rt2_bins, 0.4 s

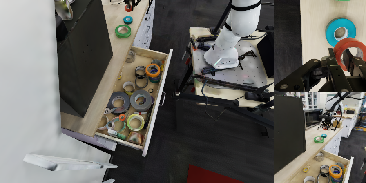R 603 -303 111, 7 -7 -100, 98 -19 8, 16. Camera 479 715 798, 4 -45 -89, -100 -8 0

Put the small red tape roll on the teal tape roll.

0 128 125 128 129 127 128 255
